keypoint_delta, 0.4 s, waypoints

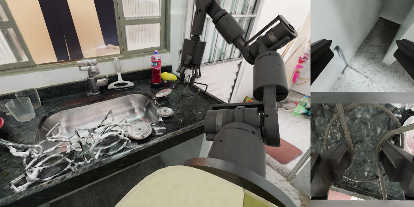R 153 307 674, -9 100 -4, -77 -4 64, 41. L -680 788 -109, -63 67 38, 53 1 85, 78. Base. Head -57 32. Camera 435, 0 53 85, 100 0 0

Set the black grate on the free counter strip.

R575585507474497513535502459 L500500500 B500500495 E500500
